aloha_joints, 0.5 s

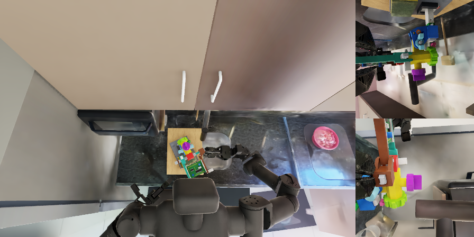R joints -30 -59 72 -86 -61 -40 57, 336 -102 199, 2 100 3, 100 -2 -4, 0. L joints 67 45 -6 -134 91 3 -34, 183 78 209, 69 -73 2, -6 -4 100, 29. Camera 77 58 1347, 39 -1 -92, 0 -100 1
[1.164, 0.778, -0.110, -2.337, 1.588, 0.051, -0.590, 0.31, -0.515, -1.034, 1.263, -1.502, -1.061, -0.704, 1.001, 0.00]

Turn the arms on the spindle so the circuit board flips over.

[1.164, 0.778, -0.110, -2.337, 1.588, 0.051, -0.590, 0.32, -0.549, -1.211, 1.251, -1.758, -0.976, -0.617, 0.806, 0.00]
